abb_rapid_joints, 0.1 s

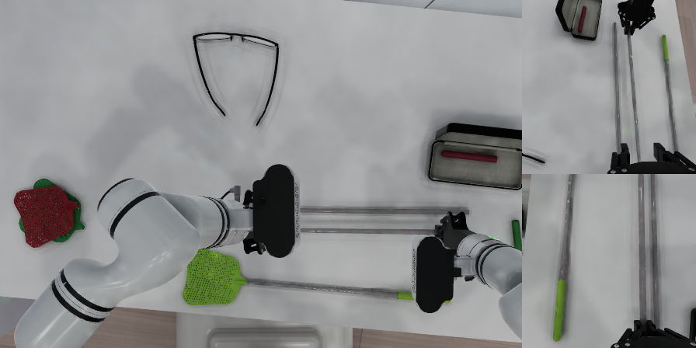R joints 38 76 -137 -80 -112 -67 127, 314 -292 42, 3 1 -100, 100 -1 3, 8. L joints -68 -106 112 50 106 83 -131, 343 1 130, -14 -34 -93, -99 0 15, 39. Camera 454 -5 860, -5 2 -100, 1 -100 -2
T_ROB_R: MoveAbsJ [37.8,76.1,-137.1,-79.5,-112.0,-66.8,127.0], vmax, fine, tool0;
T_ROB_R: g_MoveTo 8.5;
T_ROB_L: MoveAbsJ [-68.3,-106.0,111.8,49.7,105.9,82.6,-131.1], vmax, fine, tool0;
T_ROB_L: g_MoveTo 39.2;

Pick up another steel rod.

T_ROB_R: MoveAbsJ [38.8,76.4,-137.9,-90.2,-119.6,-68.3,139.8], vmax, fine, tool0;
T_ROB_R: g_MoveTo 0.0;
T_ROB_L: g_MoveTo 40.2;
